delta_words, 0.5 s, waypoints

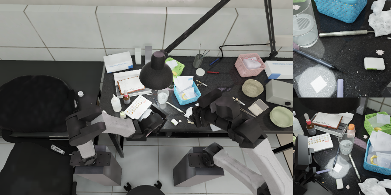R 226 702 330, -46 58 67, 83 0 56, 50. L 73 915 375, 52 61 60, 75 0 -66, 40. Camera 929, 1 86 51, 100 -1 0

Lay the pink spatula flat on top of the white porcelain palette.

R right 0 tipaway 0 close 1 L left 6 down 6 near 1 tipleft 1
